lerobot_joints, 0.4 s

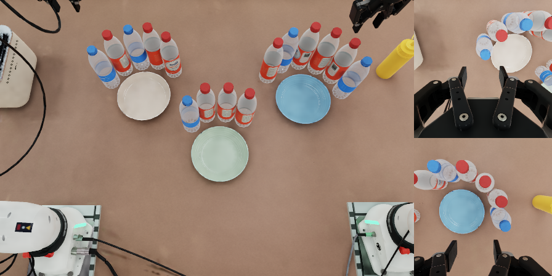R joints 11 -7 7 -111 0 102 4, 491 -375 372, -3 -2 -100, 22 -98 1, 54. L joints -3 5 -6 -98 -1 102 -6, 574 427 374, -3 -2 -100, -5 -100 2, 54. Camera -32 37 1048, 31 1 -95, -1 -100 -2
{"right_j1.pos": 10.6, "right_j2.pos": -7.5, "right_j3.pos": 6.6, "right_j4.pos": -111.4, "right_j5.pos": 0.3, "right_j6.pos": 102.4, "right_j7.pos": 3.9, "right_grip.pos": 61, "left_j1.pos": -2.8, "left_j2.pos": 5.0, "left_j3.pos": -5.7, "left_j4.pos": -98.0, "left_j5.pos": -1.0, "left_j6.pos": 101.7, "left_j7.pos": -6.3, "left_grip.pos": 61}

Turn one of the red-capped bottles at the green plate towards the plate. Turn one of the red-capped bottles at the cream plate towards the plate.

{"right_j1.pos": 14.5, "right_j2.pos": -8.7, "right_j3.pos": 11.0, "right_j4.pos": -114.9, "right_j5.pos": 1.5, "right_j6.pos": 105.9, "right_j7.pos": 7.7, "right_grip.pos": 61, "left_j1.pos": -4.1, "left_j2.pos": 7.0, "left_j3.pos": -6.5, "left_j4.pos": -99.2, "left_j5.pos": 0.3, "left_j6.pos": 105.8, "left_j7.pos": -9.9, "left_grip.pos": 62}
